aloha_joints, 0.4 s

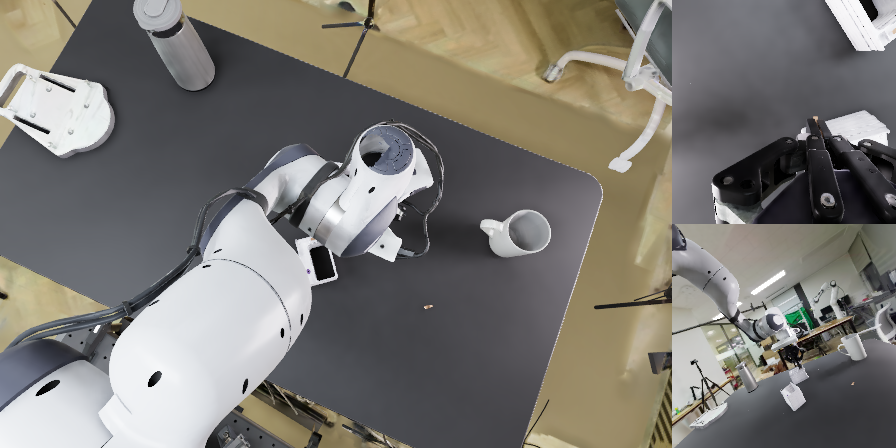R joints -19 29 7 -112 -4 141 -13, 612 -124 100, 2 0 -100, -6 100 0, 4. Camera 400 -163 964, 18 9 -98, 47 -88 0
[-0.324, 0.509, 0.130, -1.948, -0.073, 2.465, -0.222, 0.05]

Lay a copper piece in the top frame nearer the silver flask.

[-0.270, 0.555, 0.174, -1.849, -0.113, 2.389, -0.295, 0.00]
